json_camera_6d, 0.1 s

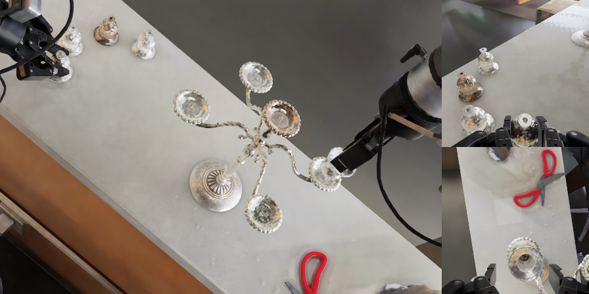R 195 7 772, -36 42 83, -65 53 -55, 68. L -285 -151 909, 42 27 87, 12 93 -35, 34. Camera 847, 36 -42 -83
{"right": {"position": [0.195, 0.007, 0.772], "rotation": [0.673, 0.735, -0.085, -0.648, 0.530, -0.547], "gripper": 0.068}, "left": {"position": [-0.285, -0.151, 0.909], "rotation": [0.902, -0.246, -0.355, 0.118, 0.931, -0.345], "gripper": 0.034}}

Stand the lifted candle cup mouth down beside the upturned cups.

{"right": {"position": [0.195, 0.007, 0.772], "rotation": [0.672, 0.735, -0.084, -0.648, 0.530, -0.547], "gripper": 0.068}, "left": {"position": [-0.292, -0.150, 0.912], "rotation": [0.901, -0.308, -0.306, 0.180, 0.906, -0.382], "gripper": 0.000}}
